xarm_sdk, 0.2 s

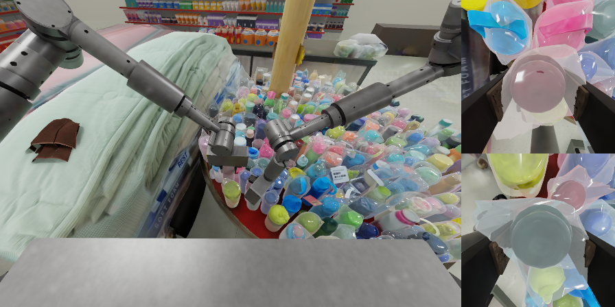R 371 -101 174, 11 13 -99, 75 -66 0, 50. L 485 8 180, 17 -1 -98, -5 -100 0, 50. Base. Head 0 49. Camera 83 -1 751, 66 0 -75, 0 -100 0
right.set_servo_cartesian([370.6, -100.9, 174.4, -180.0, -9.8, 48.4])
right.set_gripper_position(543)
left.set_servo_cartesian([485.1, 7.8, 179.8, 180.0, -10.0, -3.1])
left.set_gripper_position(543)
base.move(0.0, 0.0, 0.0)
head.move(0.0, 48.7)

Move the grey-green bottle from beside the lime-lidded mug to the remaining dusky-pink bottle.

right.set_servo_cartesian([370.2, -100.8, 163.5, -180.0, -9.8, 48.5])
right.set_gripper_position(471)
left.set_servo_cartesian([484.6, 7.4, 168.1, 179.9, -10.0, -3.1])
left.set_gripper_position(464)
head.move(0.0, 48.6)
